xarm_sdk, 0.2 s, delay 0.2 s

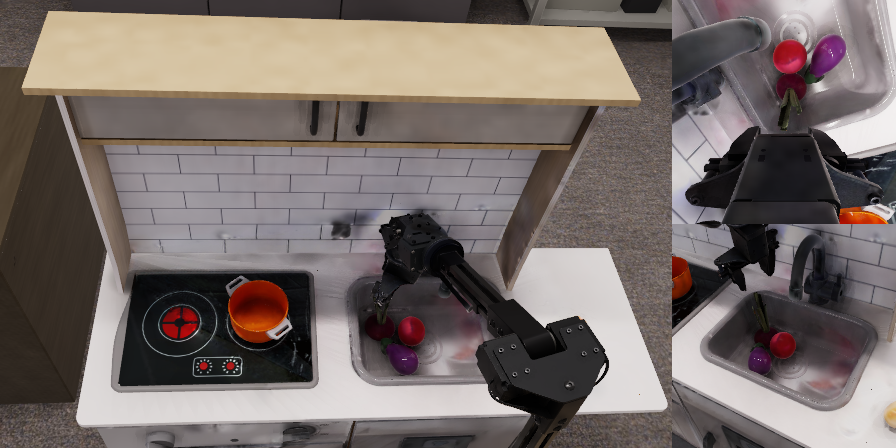R 311 79 76, 17 5 -98, -89 45 -13, 44. Camera -193 257 858, 61 -12 -78, -9 -99 8
arm.set_servo_cartesian([310.9, 78.8, 76.0, -172.6, 6.7, -115.9])
arm.set_gripper_position(674)

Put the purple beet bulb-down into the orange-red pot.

arm.set_servo_cartesian([308.4, 77.6, 59.0, -178.2, 1.6, -121.4])
arm.set_gripper_position(693)
